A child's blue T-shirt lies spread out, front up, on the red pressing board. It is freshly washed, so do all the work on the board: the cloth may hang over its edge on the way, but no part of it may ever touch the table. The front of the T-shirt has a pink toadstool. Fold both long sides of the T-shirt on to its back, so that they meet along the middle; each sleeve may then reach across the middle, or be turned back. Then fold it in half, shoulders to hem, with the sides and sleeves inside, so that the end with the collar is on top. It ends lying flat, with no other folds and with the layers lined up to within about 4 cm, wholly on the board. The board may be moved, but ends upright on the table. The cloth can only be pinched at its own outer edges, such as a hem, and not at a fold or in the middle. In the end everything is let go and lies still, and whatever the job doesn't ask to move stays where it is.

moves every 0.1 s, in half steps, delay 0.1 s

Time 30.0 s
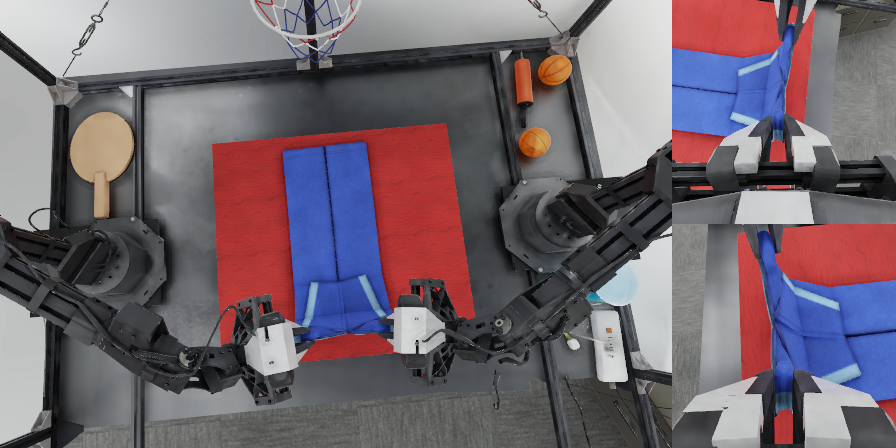C580 R513678243436576497500496400010 L487676241564576511522495403011

R486372599486496499490 L493384592488508501490
R487378607486496501490 L492390602488506499490
R486394619484496502490 L493404614486506497490
R486408625484496502490 L492418620486506497490
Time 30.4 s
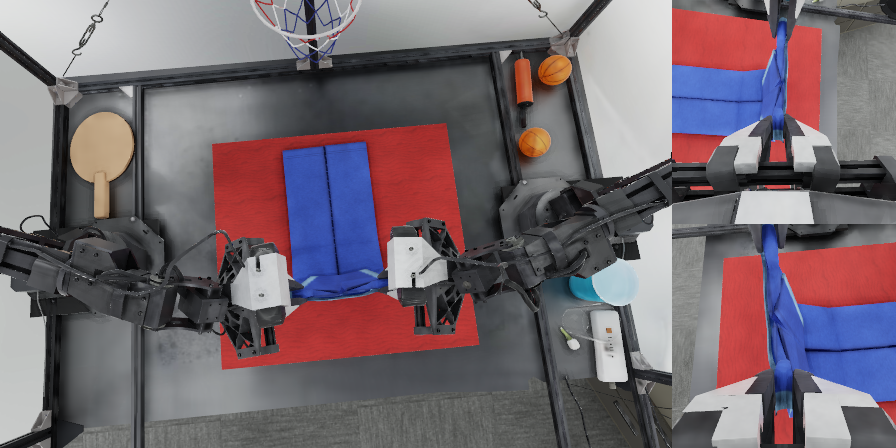C580 R512661262439579490505492400010 L485658259563578503517491402011

R483444631480500504490 L491456628482504496490
R483474635478502504490 L491488630478502496490
R484516627476504504490 L494530624477498494490
R486550619474504503490 L493564616474496495490
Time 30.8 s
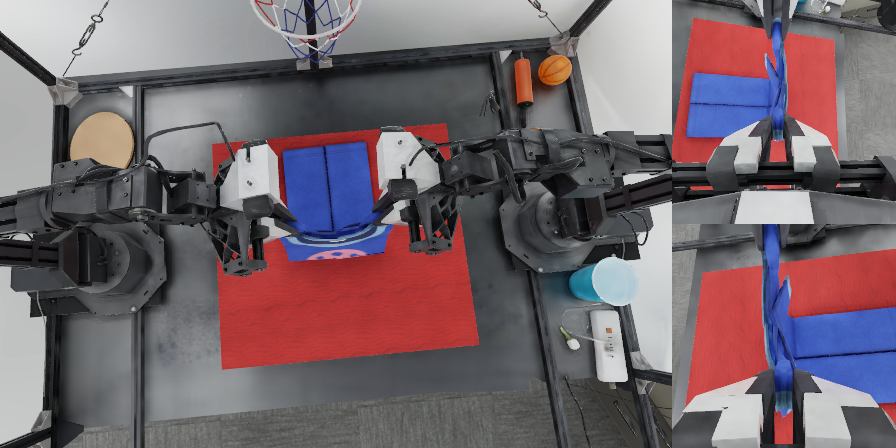C580 R509657287440578482506482402010 L482655284564577495514481403011

R485578609468504501490 L496586604468498495490
R484588605464504500490 L498596602464496496490
R484592603454506499490 L498604600454496496490
R484594601444506499490 L499606596444496495490
